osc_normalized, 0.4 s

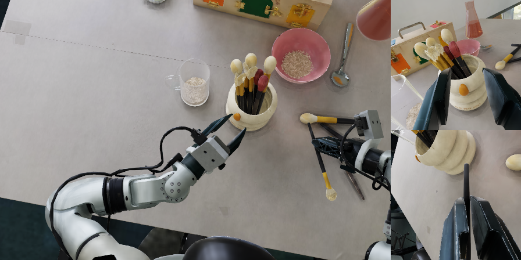R 332 -143 104, 27 78 -57, 38 -63 -68, 5. L 311 32 150, 87 -50 -8, -50 -83 -24, 34. Camera 91 54 908, 24 6 -97, 25 -97 0

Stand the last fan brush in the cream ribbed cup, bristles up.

[-0.086, 0.235, 0.086, 0.374, 0.261, 0.043, 1.00, -0.132, -0.030, -0.062, 0.251, -0.381, -0.066, 0.16]
